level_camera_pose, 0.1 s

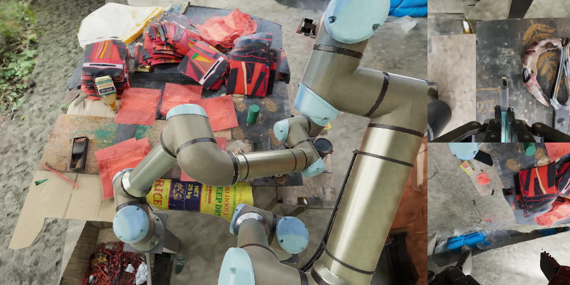R 292 393 525, 30 64 70, -92 1 39, 87. L 383 983 478, 0 100 0, -100 0 5, 9. Camera 1054, 0 88 48, 100 0 0
R573598381530564570408501539087 L596746370500600500400500505009

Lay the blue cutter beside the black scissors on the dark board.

R573598381530564570408501539088 L596753369500600500400500505000
